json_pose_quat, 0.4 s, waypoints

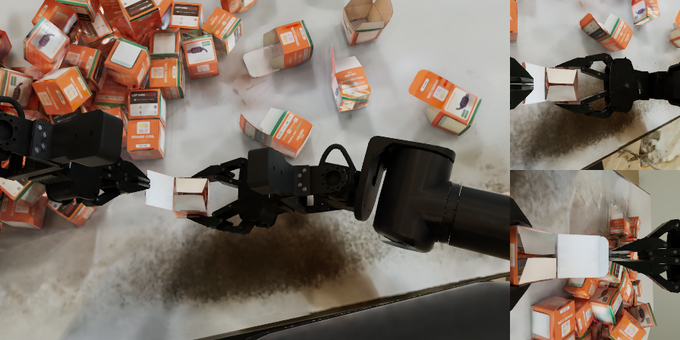R 353 87 58, 20 90 -39, 97 -22 -2, 47. L 371 158 141, -13 -57 -81, -97 23 -1, 0. Camera 164 41 828, 27 -6 -96, -20 -98 0
{"right": {"position": [0.353, 0.087, 0.058], "rotation": [0.348, -0.656, -0.516, -0.426], "gripper": 0.047}, "left": {"position": [0.371, 0.158, 0.141], "rotation": [0.238, 0.591, -0.746, 0.193], "gripper": 0.000}}

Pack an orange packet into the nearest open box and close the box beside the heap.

{"right": {"position": [0.354, 0.087, 0.058], "rotation": [0.349, -0.656, -0.516, -0.426], "gripper": 0.004}, "left": {"position": [0.371, 0.155, 0.136]}}
